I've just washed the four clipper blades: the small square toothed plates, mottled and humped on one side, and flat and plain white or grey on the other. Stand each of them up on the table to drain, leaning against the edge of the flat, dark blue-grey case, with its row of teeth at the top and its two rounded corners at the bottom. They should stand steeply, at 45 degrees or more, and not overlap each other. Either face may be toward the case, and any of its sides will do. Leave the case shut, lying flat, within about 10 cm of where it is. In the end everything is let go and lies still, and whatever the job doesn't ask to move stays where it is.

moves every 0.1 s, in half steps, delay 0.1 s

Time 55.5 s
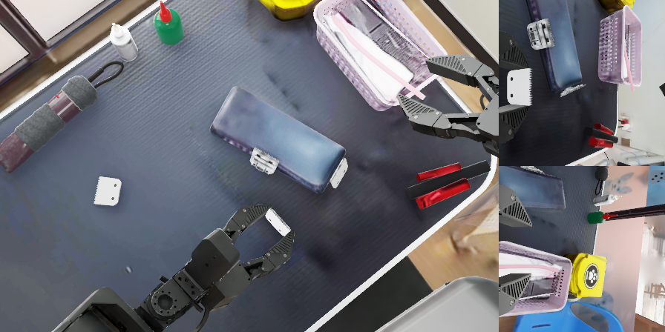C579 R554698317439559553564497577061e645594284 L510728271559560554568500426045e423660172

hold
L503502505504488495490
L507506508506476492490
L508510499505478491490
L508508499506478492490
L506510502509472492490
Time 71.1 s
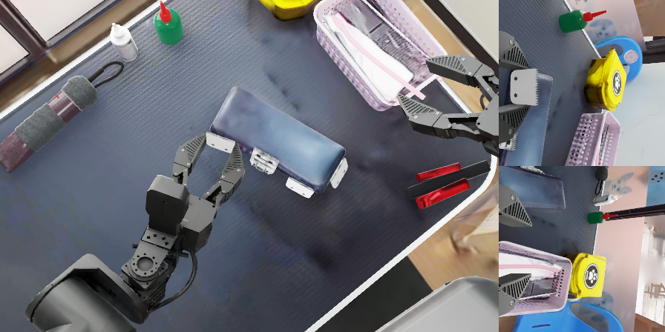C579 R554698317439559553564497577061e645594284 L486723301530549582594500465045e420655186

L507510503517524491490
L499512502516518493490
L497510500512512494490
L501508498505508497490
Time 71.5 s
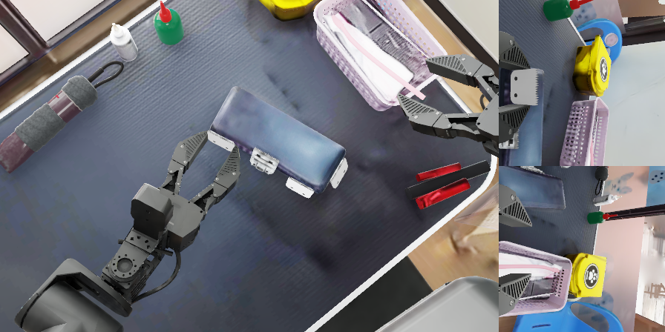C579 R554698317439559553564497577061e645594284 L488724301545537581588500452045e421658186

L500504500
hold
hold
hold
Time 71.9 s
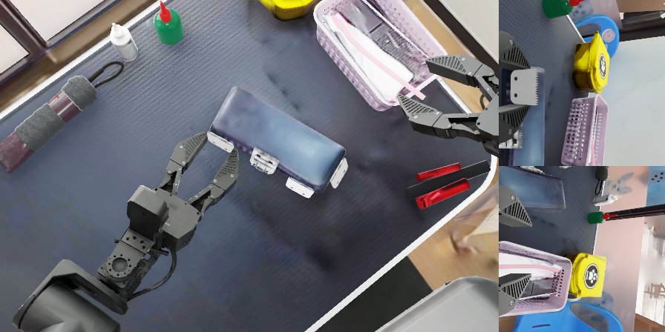C579 R554698317439559553564497577061e645594284 L487725301546537581587500451045e422659186

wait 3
L500512500
L500524500497500500490
L498534499
L498534499
L498524499
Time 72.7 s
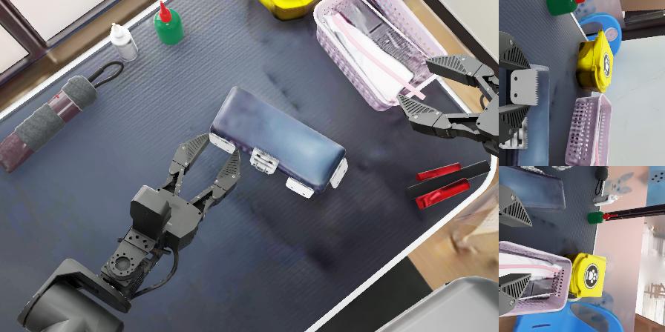C579 R554698317439559553564497577061e645594284 L488729301546537581587500451045e423661187

L497520500
L500518503497500500490
L499518502
L499516502
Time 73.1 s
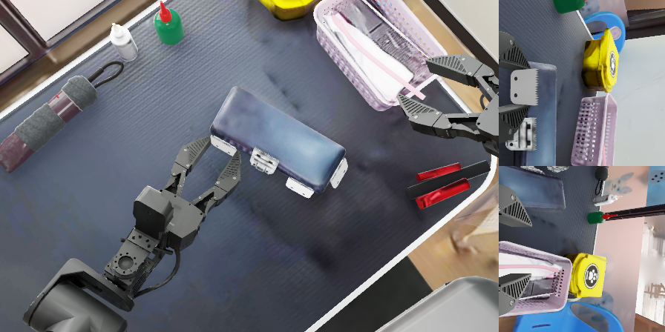C579 R554698317439559553564497577061e645594284 L488733302546538580587499450045e425663189

L499516502
L500514503
L500512503
L500512503
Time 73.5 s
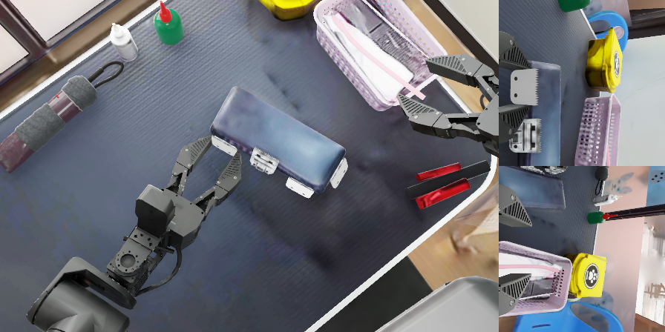C579 R554698317439559553564497577061e645594284 L488735302546539580587499451045e426664190

L500508503
L499506502
hold
hold
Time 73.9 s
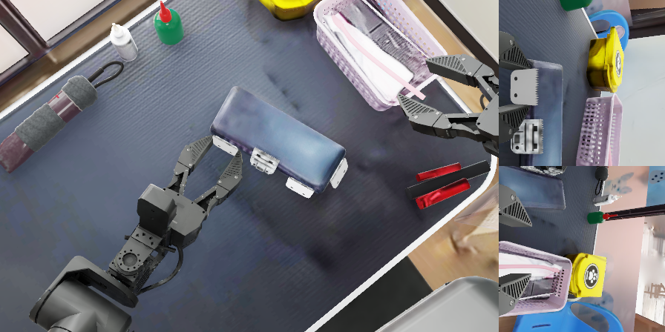C579 R554698317439559553564497577061e645594284 L489736302546539580587499451045e426665190

L499502502499500502514
L499502502499500502511
L499498502500500500508
hold
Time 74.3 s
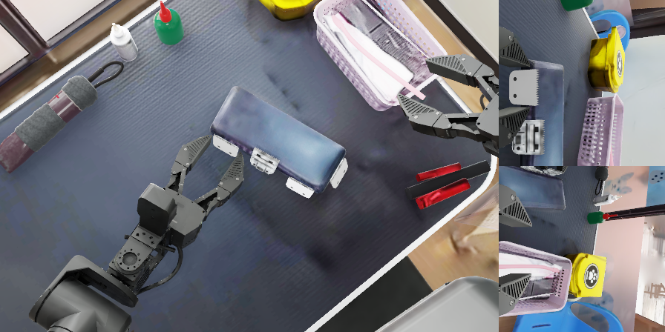C579 R554698317439559553564497577061e645594284 L488737302546539580587499450054e426665190

hold
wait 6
L493494489
L488486477
L486476476
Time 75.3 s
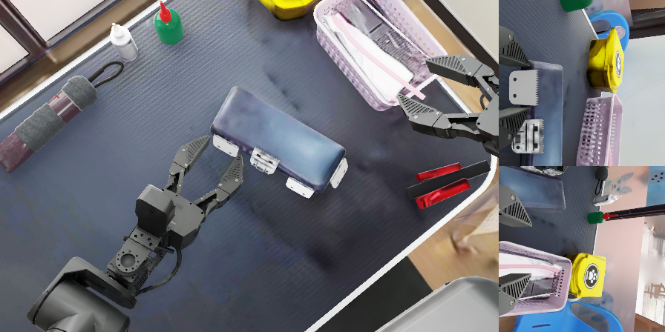C579 R554698317439559553564497577061e645594284 L487735301546539580587499451054e425663189

L492470478
L494466485
L494466485
L496466486
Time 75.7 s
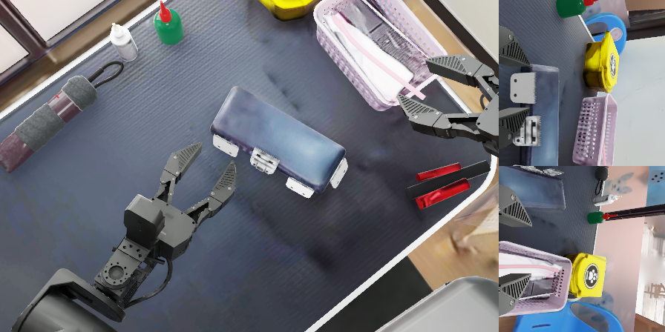C579 R554698317439559553564497577061e645594284 L485728297546539580587499450054e422659184

L494464488
L496466489500500500506
L495468491502500501506
L496472492502500501506
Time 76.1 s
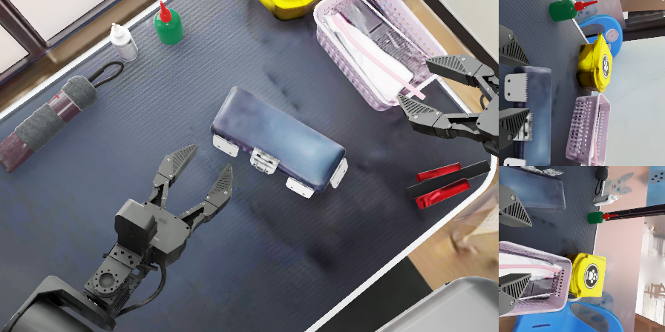C579 R554698317439559553564497577061e645594284 L484722295546539580587500450058e419654180

L497476495
L498478496
L497480497e498496483
L497484497e500498484
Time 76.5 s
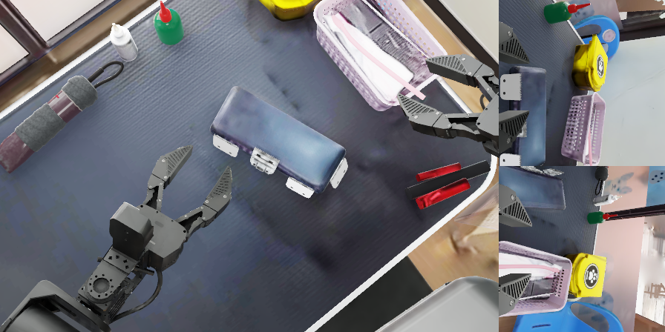C579 R554698317439559553564497577061e645594284 L483717294546539580587500450060e418652177

L500488497
L500492497
L498494499
hold
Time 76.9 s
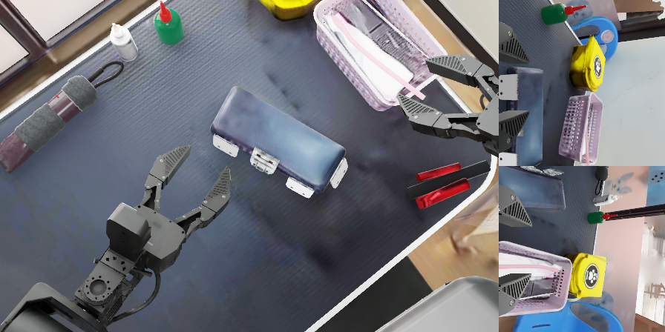C579 R554698317439559553564497577061e645594284 L483715293546539580587500450060e418651176

hold
hold
hold
hold
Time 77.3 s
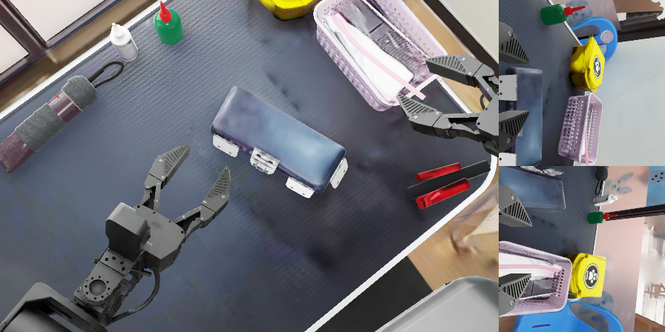C579 R554698317439559553564497577061e645594284 L483715293546539580587500450060e418651176

hold
hold
hold
hold
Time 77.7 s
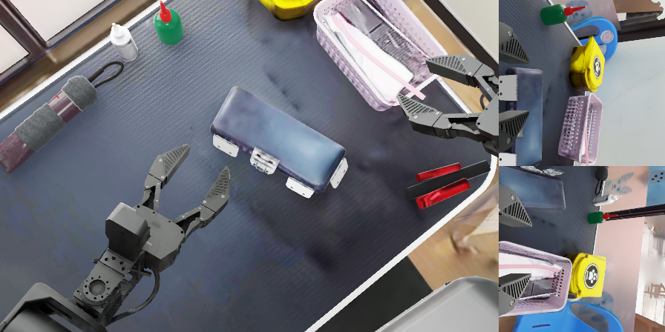C579 R554698317439559553564497577061e645594284 L483715293546539580587500450060e418651176

hold
hold
hold
hold
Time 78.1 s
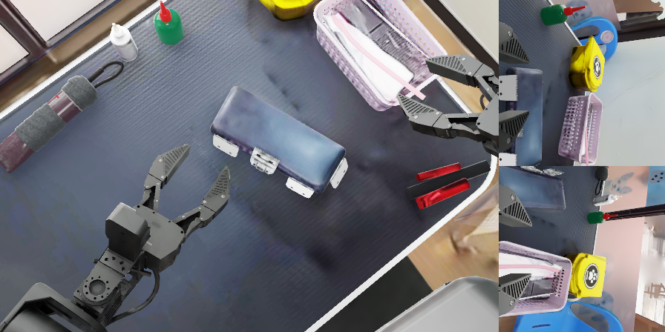C579 R554698317439559553564497577061e645594284 L483715293546539580587500450060e418651176

done
